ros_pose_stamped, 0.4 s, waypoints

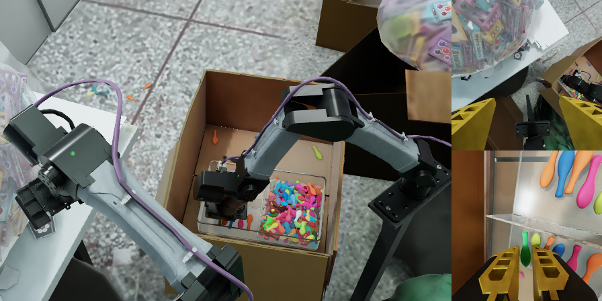R 302 25 -140, 38 9 -92, -57 -76 -31, 14. L 277 349 303, 46 -2 -89, 0 -100 2, 93. Camera -279 463 1094, 47 -38 -80, -63 -78 0
right_pose: {position: {x: 0.3017, y: 0.0247, z: -0.1401}, orientation: {x: -0.922, y: 0.330, z: -0.169, w: 0.110}}
right_gripper: {position: 0.0136}
left_pose: {position: {x: 0.2773, y: 0.3493, z: 0.3028}, orientation: {x: 0.971, y: 0.002, z: 0.239, w: 0.010}}
left_gripper: {position: 0.0930}

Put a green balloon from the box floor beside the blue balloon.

right_pose: {position: {x: 0.2994, y: 0.0237, z: -0.1275}, orientation: {x: -0.921, y: 0.330, z: -0.173, w: 0.113}}
right_gripper: {position: 0.0286}
left_pose: {position: {x: 0.2772, y: 0.3492, z: 0.3031}, orientation: {x: 0.971, y: 0.001, z: 0.239, w: 0.010}}
